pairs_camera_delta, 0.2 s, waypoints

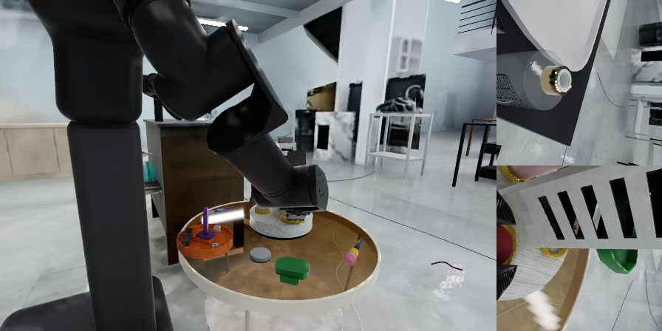R 139 134 786, 11 31 95, 99 3 -12, 39. L -227 -281 1356, 52 25 81, 81 14 -57, 94. Camera 377, 1 -98 -21

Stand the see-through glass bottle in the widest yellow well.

R: grip=-14 | L: position x=-3 y=-3 z=+6 rotation rx=-0.5 ry=+0.5 rz=+0.1
